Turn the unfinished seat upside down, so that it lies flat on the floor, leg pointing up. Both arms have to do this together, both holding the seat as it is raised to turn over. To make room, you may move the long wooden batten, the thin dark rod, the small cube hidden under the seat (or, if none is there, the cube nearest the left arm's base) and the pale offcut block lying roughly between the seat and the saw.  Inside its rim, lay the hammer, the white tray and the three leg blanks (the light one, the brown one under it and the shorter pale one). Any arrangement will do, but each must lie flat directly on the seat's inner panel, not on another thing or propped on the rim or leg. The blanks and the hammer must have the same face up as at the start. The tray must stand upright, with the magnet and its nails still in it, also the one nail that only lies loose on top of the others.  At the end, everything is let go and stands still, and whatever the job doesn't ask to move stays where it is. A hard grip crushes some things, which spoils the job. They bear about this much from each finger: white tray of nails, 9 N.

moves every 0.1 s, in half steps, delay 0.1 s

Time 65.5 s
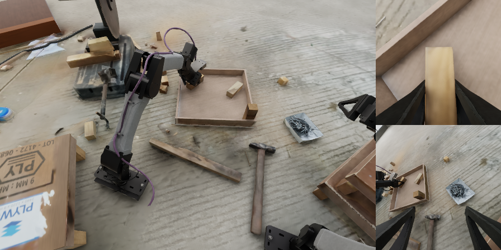C556 R622602331496560580590538477079 L514668437535584541575501434037

L510506501501506496490
L510506501501506496490
L510506501501506496490
L508506500500506498490
L506504500
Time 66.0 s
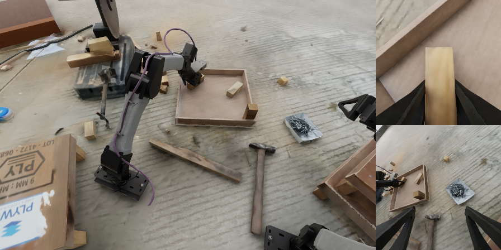C556 R622602331496560580590538477079 L515669437536584541574501433037

hold
hold
hold
hold
L500500500500500500521
L500500500500500500521
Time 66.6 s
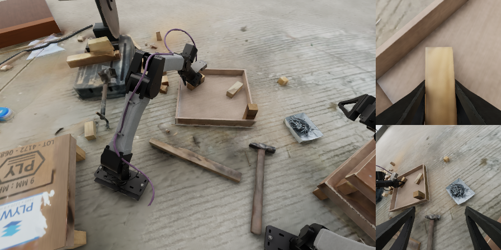C556 R622602331496560580590538477079 L516669437537583541573501432037

L500498500500500500518
L500494500
L498474500
L496458499
L493432496
